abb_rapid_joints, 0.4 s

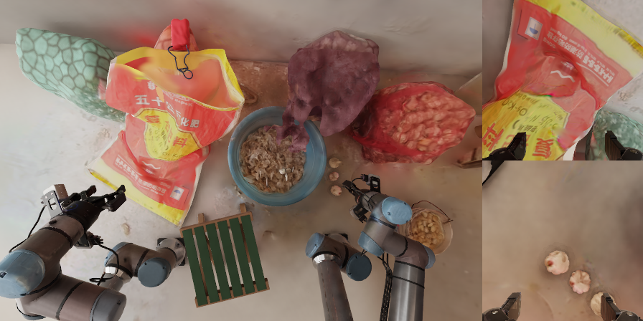R joints 65 -121 139 -115 -93 23, 309 -445 174, 9 -10 -99, 74 67 0, 87. L joints 72 -127 111 -102 -82 -15, 374 486 438, 48 -1 -88, 2 100 0, 87. Camera 420 72 1095, 5 -2 -100, -2 -100 1
T_ROB_R: MoveAbsJ [65.0,-120.8,139.0,-114.8,-92.9,22.9], vmax, fine, tool0;
T_ROB_R: g_MoveTo 87.2;
T_ROB_L: MoveAbsJ [71.5,-126.5,111.4,-102.2,-81.9,-14.5], vmax, fine, tool0;
T_ROB_L: g_MoveTo 87.1;

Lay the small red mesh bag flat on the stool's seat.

T_ROB_R: MoveAbsJ [64.9,-121.1,136.8,-112.3,-92.9,22.9], vmax, fine, tool0;
T_ROB_R: g_MoveTo 87.5;
T_ROB_L: g_MoveTo 87.2;
